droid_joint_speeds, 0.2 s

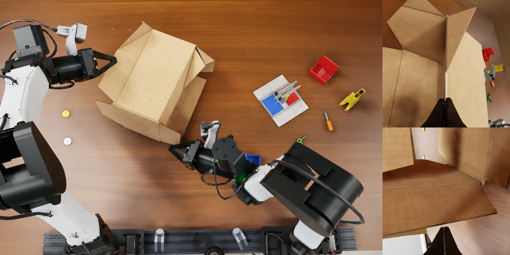R joints 46 107 22 63 -18 82, 235 73 73, 38 85 -37, -16 -33 -93, 0. L joints 16 110 80 -37 59 4, 440 223 182, 42 -78 -46, -25 -59 76, 3. Camera 32 32 908, 30 -1 -95, -2 -100 0

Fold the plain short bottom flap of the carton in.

[0.00, 0.02, -0.01, 0.02, -0.01, 0.00, 1.00, 0.00, 0.01, 0.02, -0.05, -0.01, 0.00, 1.00]
